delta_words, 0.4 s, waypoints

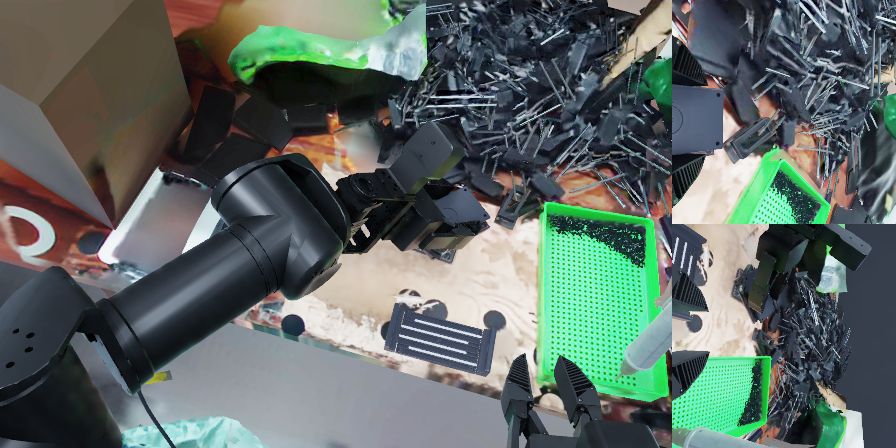R 207 630 175, 6 43 90, 100 0 -7, 33. L 165 738 425, 68 63 38, 49 0 -87, 57. Camera 770, 0 88 48, 100 0 0

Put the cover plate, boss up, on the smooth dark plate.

R right 0 tipaway 0 open 1 L down 2 tipaway 0 open 13
